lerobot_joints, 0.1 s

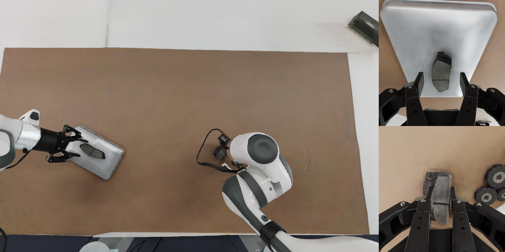R joints 16 11 10 -131 -3 143 78, 475 -164 20, 1 1 -100, -75 -66 -1, 25. L joints 12 8 -4 -127 -24 118 -38, 475 428 50, -18 -41 -90, 90 -43 1, 59. Camera 472 11 764, 13 -2 -99, 1 -100 2
{"right_j1.pos": 16.0, "right_j2.pos": 10.8, "right_j3.pos": 9.8, "right_j4.pos": -131.2, "right_j5.pos": -2.9, "right_j6.pos": 142.8, "right_j7.pos": 78.4, "right_grip.pos": 28, "left_j1.pos": 11.6, "left_j2.pos": 8.3, "left_j3.pos": -3.7, "left_j4.pos": -127.1, "left_j5.pos": -23.7, "left_j6.pos": 118.3, "left_j7.pos": -37.7, "left_grip.pos": 67}

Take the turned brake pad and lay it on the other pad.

{"right_j1.pos": 14.7, "right_j2.pos": 6.0, "right_j3.pos": 10.9, "right_j4.pos": -130.2, "right_j5.pos": 4.8, "right_j6.pos": 138.7, "right_j7.pos": 72.1, "right_grip.pos": 0, "left_j1.pos": 12.5, "left_j2.pos": 7.4, "left_j3.pos": -3.6, "left_j4.pos": -126.1, "left_j5.pos": -25.8, "left_j6.pos": 115.0, "left_j7.pos": -36.2, "left_grip.pos": 86}
